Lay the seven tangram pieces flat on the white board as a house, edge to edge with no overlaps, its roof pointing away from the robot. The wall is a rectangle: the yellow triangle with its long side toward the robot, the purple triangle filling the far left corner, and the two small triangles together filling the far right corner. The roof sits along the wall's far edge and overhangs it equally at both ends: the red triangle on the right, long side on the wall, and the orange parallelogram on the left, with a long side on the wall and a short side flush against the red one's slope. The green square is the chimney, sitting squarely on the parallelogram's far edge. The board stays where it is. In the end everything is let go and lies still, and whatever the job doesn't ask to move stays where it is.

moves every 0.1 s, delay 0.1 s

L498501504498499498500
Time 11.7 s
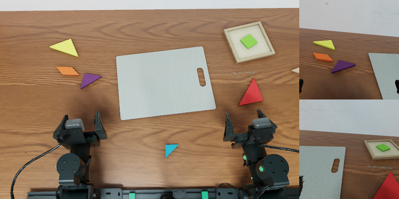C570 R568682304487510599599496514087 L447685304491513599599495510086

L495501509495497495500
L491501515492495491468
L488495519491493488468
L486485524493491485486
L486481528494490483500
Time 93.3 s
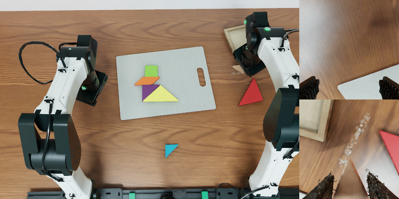C570 R582707354514598517551508414028 L451703326496600496535505594054

R469478499506504499490 L500494495503502496500
R467479498506504498490 L502493496503502497500
R461480497505505498490 L502493496504502497500
R468480498505503499490 L502493497504502497500
R469480500506504499490 L502493496503502497500
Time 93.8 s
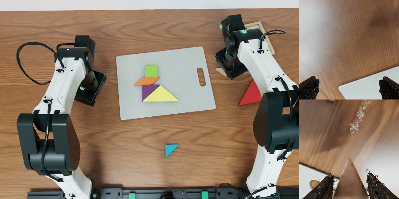C570 R565707351514598516550507414028 L451703326497600497535504594054

R467480501507505499490 L501494497502501498500
R461481501506505499490 L501497498
R467481503507503499490
R467482506507504500490
R465485506507505499490
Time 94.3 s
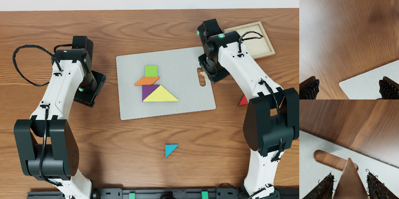C570 R552706348514598516548507413028 L451702325499600499536501593054

R460487506506505499490
R467491505505503499490
R467493504505504499490
R465493503505505499490
R459493503505505499490
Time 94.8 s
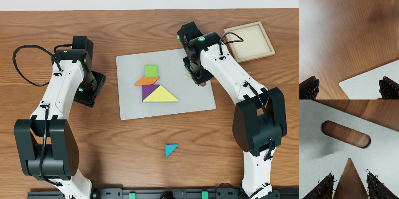C570 R539707346514598516545508411028 L451702325499600499536501593054

R466492503505504499490
R466493504506504500490
R466493504506505499490
R467493505506505499490
R468498503505504499490
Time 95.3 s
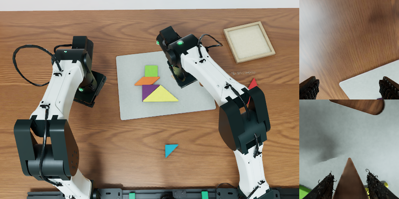C570 R525708344515598516543508410028 L451702325499600499536501593054

R473500503504504499490
R480500504504504498490
R486497506505503498490
R491496506504502498490
R494496506504501498490
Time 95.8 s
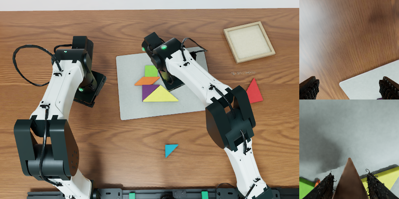C570 R519712343517598514540507409028 L451702325499600499536501593054

R495498506503500498490
R495500505503500498490
R495498505503500498490
R495498506503500498490
R495499505503500498490
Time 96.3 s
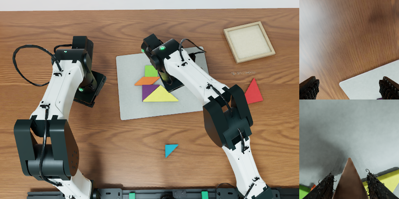C570 R520715343518598512539504408028 L451702325499600499536501593054

R495498505503500498490
R495495506504500499490
R494493506504500499490
R494492506504499499490
R494492506504499499490
R494492506504499499490
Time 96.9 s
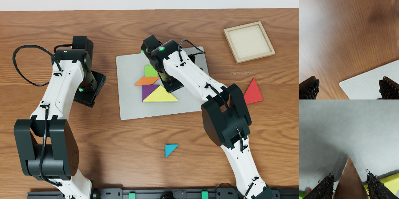C570 R519716343519597512539503408028 L451702325499600499536501593054

R495493505504500499490
R497495503
R499498502
hold
hold
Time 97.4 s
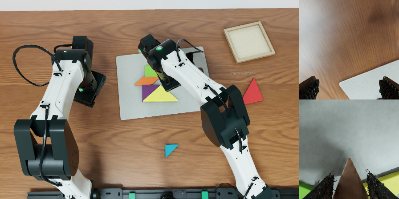C570 R518714344520597515539506408028 L451702325499600499536501593054

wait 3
R503500501
R505500502500498500490
R508501503
R508501502
R509503501
R511505502499497499490
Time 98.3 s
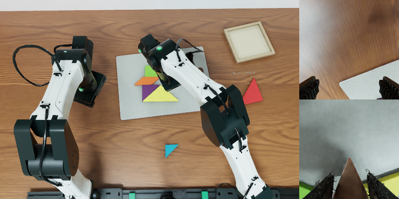C570 R518715344520597515540506409028 L451702325499600499536501593054

R511505501
R510503500
R508502500
R508502500
R508502500
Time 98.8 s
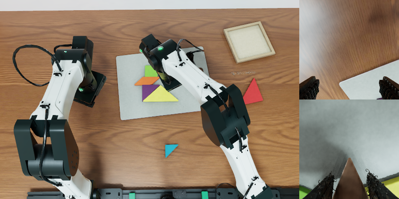C570 R519716345520597515542505409028 L451702325499600499536501593054

R506500500
R503496501
R500495501
R500495501
R500494501
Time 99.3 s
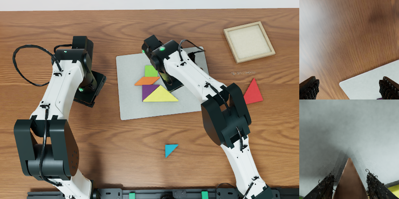C570 R521717344521597514542503410028 L451702325499600499536501593054

R499494501
R499494501
R499495501
R500497500
hold
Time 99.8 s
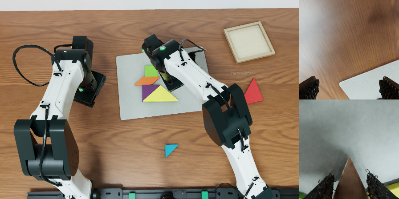C570 R521716345521597515543505410027 L451702325499600499536501593054

hold
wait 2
R499505499
R498509497499501499490
R498511496
R497511496498502499490
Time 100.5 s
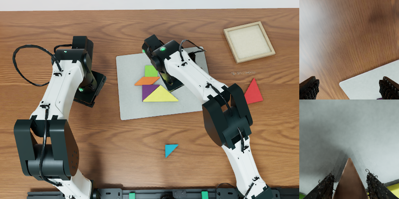C570 R521716345520597515542505410027 L451702325499600499536501593054

R497514495497502498490
R497516494497502498490
R497517495497501498490
R498519495496501498490
R499520494496501498490
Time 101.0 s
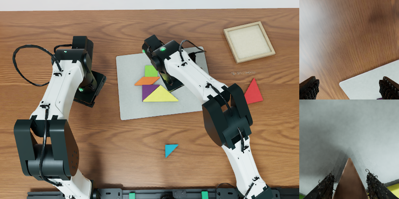C570 R521717345520597515541505409027 L451702325499600499536501593054

R498520494496501498490
R498520494496501498490
R499519494496501498490
R499520494496501498490
R498520494496501498490
R499518495496501498490
R498513496497500498490
R497504498
R497499499
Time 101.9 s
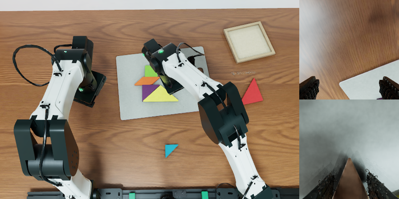C570 R521722343523597511540501408027 L451702325499600499536501593054

R497497502
R499497502
R499497502
R498497503
R499497503
R499497502
hold
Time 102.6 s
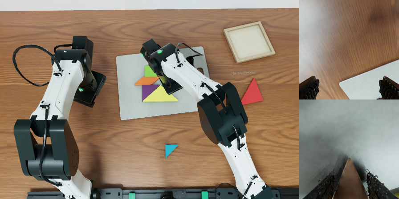C570 R520722344523597512540502408027 L451702325499600499536501593054

hold
R500500499499500501490
R499500496498500501490
R499500496
R499501496497500501490
R499500496
R499501497
R500502497
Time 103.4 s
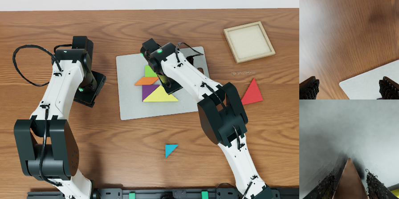C570 R520721343522597511540501408027 L451702325499600499536501593054

R500502497
R500502498
R500502499
hold
hold
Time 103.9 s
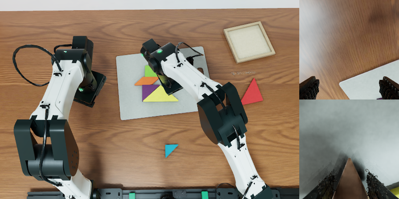C570 R520722342521597509540500408027 L451702325499600499536501593054

hold
hold
hold
R501500500500500500514 L505500497501504499500
R501500500500500500510 L511499495501508499500
R500496501501500501506 L519499490501514500500
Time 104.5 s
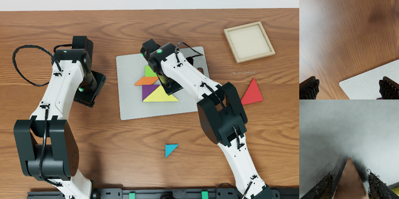C570 R520722343521597509540500408038 L451701326499600500537500593054

R499492502502500501500 L525502485501519500500
R498483503504500503500 L531504481500524500500
R497473505506500504500 L531504479500526500500
R496463506508500506500 L531505479500528501500
R494453508510500507500 L531506479500528501500
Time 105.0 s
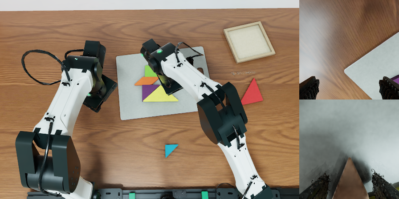C570 R520721343521597510540501408037 L462699320500600504560497580054

R505455507509498506500 L531506479500528501500
R517464505506495505500 L529507480500528501500
R532474499501491503540 L527507481500527501500
R543481498499488502540 L525508481500526501500
R538485497499488501528 L520508484500521501500
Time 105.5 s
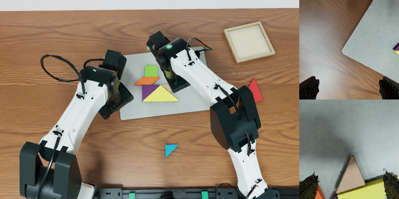C570 R527711344516598514544506410076 L473699314501600507583495556054

R536484496499487501509 L518508484500520501500
R536484494499486502500 L518508485500519501500
R539485494499485502500 L519508484499519501500
R543485495499485502500 L520509484499520501500
R543486495500484502500 L520509484500520501500
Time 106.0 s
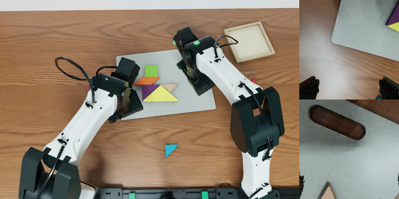C570 R543709342513599511554502416085 L481700310503600509593494537054

R541488494500485502500 L519509484500520501500
R541490493500485502500 L519509483500520501500
R541491493500485502500 L519510483500520501500
R540492493501485501500 L518510483499520502500
R541493493501485501500 L518510483499520502500
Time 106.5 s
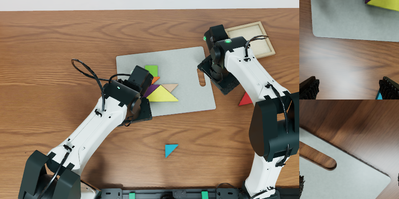C570 R561709341510599510565501424085 L489701306505599510599494514054

R541494493502485502500 L518510484500520502500
R540495493502486502500 L518511484500520501500
R540496492502485502500 L517511483500520502500
R539497493502485501500 L517511483500520502500
R538498493503486501500 L517511483500520502500
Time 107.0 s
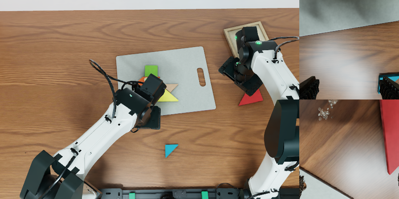C570 R578710339507599509573502432085 L496702302507599511599494491054

R538499493503486501500 L519512482500521502500
R538500492503486501500 L521514481501523502500
R529498494503487501500 L516514483500519502500
R523501493502488501500 L516516481500520503500
R519505494502489501500 L519517480500523503500
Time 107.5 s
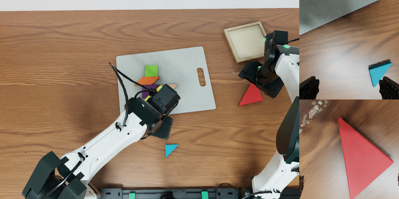C570 R594712338505599511580502441085 L505703298511599513595493468054

R512510493500492502500 L524519478500526503500
R505513491497494502500 L524522477500527504500
R499514492497496502500 L522525477500526505500
R498515492497497502500 L518526478499524505500
R498511493497498502500 L510523483499518505500
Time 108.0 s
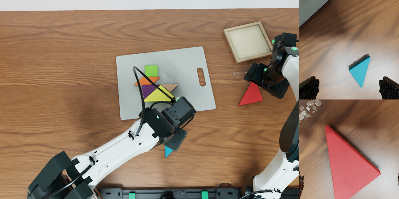C570 R597714337504599510583502445085 L515705292516598514582494443054

R498508494498498502500 L505524485498514506500
R498507495 L504525486497512507500
R499505495 L503526486496510507500
R499504495 L500525489496508507500
R499504495 L498522491497505506500
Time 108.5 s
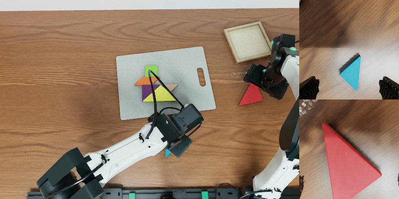C570 R597716337503600509584502446085 L519710289515598511573497432054

R499504495 L497522492496504506500
R500503497 L497521491496504505500
L496522491496504506500
L496521491496503506500
L496520491496503506500
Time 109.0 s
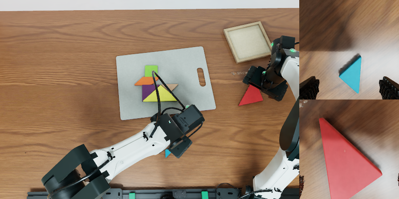C570 R596717336502600508585503447085 L518712289513599510572497431054

L496518491497503505500
L497515492497503504500
L497515492497503504500
L497515492497503504500
L497515492497503504500
L497513493498503503500
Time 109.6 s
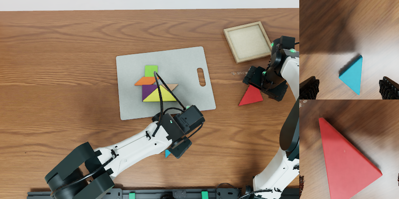C570 R596717336502600508585503447085 L518715288510599508572498430054

L498508495499502502500
L499503497
hold
hold
hold
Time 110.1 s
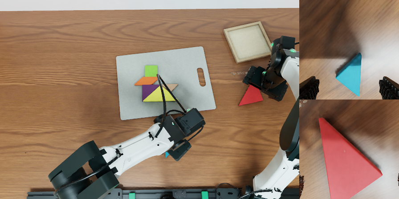C570 R596717336502600508585503447085 L518716287509599507571499429054

L498508498498500502500
L496513496497500504500
L495515495496499505500
L497511497497499504500
L498508497498499503500
L498506497498499502500
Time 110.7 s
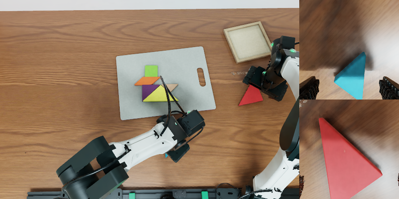C570 R596717336502600508585503447085 L516722285503600502570500429054

L498506497498499502500
L497506497498499503500
L497507497498499503500
L497506497498499502500
L498503498
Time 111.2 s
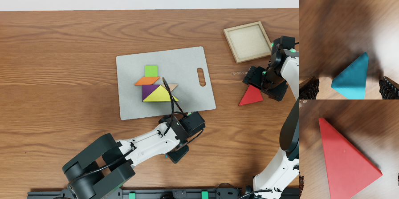C570 R596717336502600508585503447085 L515725284500600500570500429054

hold
hold
hold
L499500499499498501467
L499499500499498500467
L499499500500498500485
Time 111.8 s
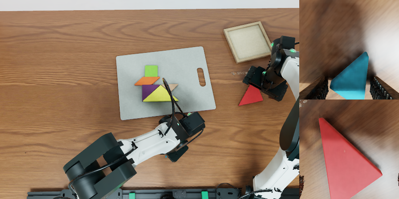C570 R596717336502600508585503447085 L515725284499600500570500429032

L499499500500499500490
L499499500500499501490
L499499500500499501490
L501497501500499499490
L503494502501499498490
L505486504503499496490
L507478505504499493490
L511468508507499490490
L514460509509499487490
L511467514507495490490
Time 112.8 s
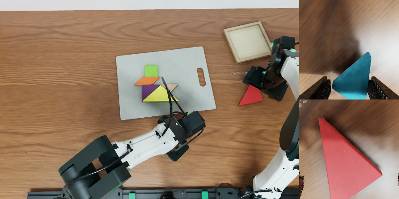C570 R596717336502600508585503447085 L517719285506600504570499429032

L507476518504492494490
L509481527502487496490
L513478539502483495490
L514481547501479496490
L513484548500477497490
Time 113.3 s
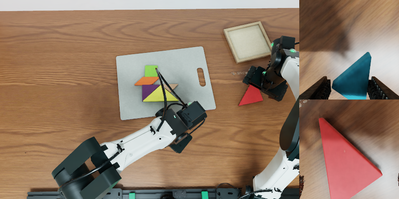C570 R596717336502600508585503447085 L520713294509599507579498439032

L510487535501483497490
L511488536501483497490
L511487541501481497490
L510489538501484497490
L508490539501483497490
